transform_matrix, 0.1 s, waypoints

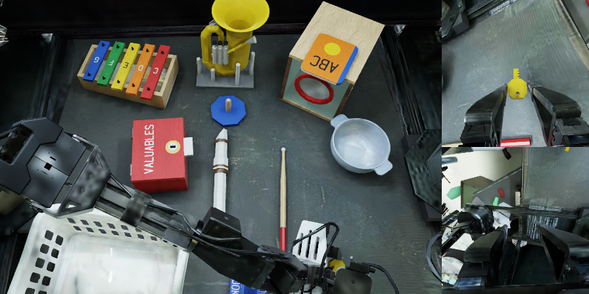R -260 -322 275, -25 1 -97, 97 2 -25, 41. L -184 -183 62, 7 -72 -69, -92 21 -32, 27. Camera -296 21 770, 45 -1 -89, -2 -100 -1
right matrix: -0.015 0.967 -0.253 -0.260 1.000 0.017 0.009 -0.322 0.013 -0.253 -0.967 0.275; gripper: 0.041
left matrix: -0.374 -0.925 0.075 -0.184 -0.660 0.209 -0.722 -0.183 0.652 -0.319 -0.688 0.062; gripper: 0.027

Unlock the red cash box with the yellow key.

right matrix: -0.017 0.967 -0.253 -0.259 1.000 0.020 0.009 -0.321 0.014 -0.252 -0.968 0.275; gripper: 0.042
left matrix: -0.480 -0.871 0.104 -0.159 -0.700 0.308 -0.645 -0.150 0.530 -0.382 -0.757 0.076; gripper: 0.000
